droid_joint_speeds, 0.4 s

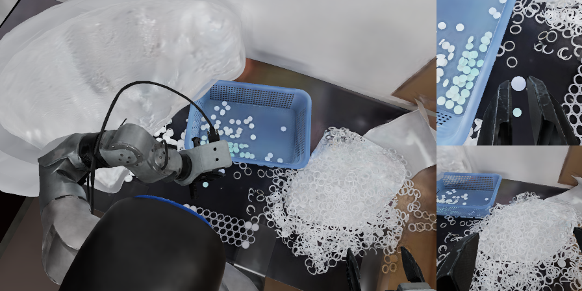R joints 18 -15 -71 -40 21 45 82, 163 -284 180, 89 35 -28, 36 -93 -1, 82. L joints -47 52 -36 -38 -96 71 31, 226 18 90, 33 -55 -77, -85 -52 0, 11. Camera 62 -41 753, 31 11 -94, 35 -94 0

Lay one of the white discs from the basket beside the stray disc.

[0.00, 0.00, 0.00, 0.00, 0.00, 0.00, 0.00, 0.00, 0.28, -0.17, -0.24, 0.04, 0.16, -0.12, 0.38, 1.00]
